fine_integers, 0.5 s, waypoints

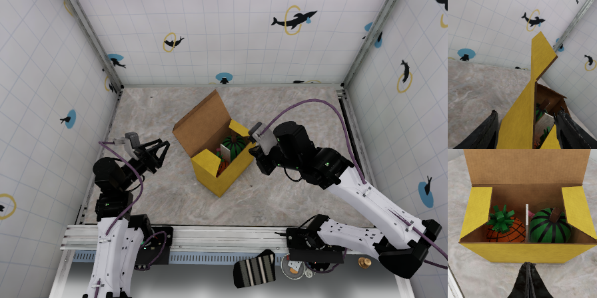R 205 -73 288, 49 62 -62, 78 -63 -1, 0. L 233 210 288, 79 -61 -3, -51 -68 52, 45. Camera -165 -14 946, 50 4 -87, 2 -100 -3
20502,-7338,28843,-22808,-10838,-10947,0,23270,21023,28822,18129,-1029,14530,4494

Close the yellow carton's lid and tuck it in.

19918,-8183,28931,-23025,-10781,-10900,0,22954,20613,28789,17743,-1041,14175,4546
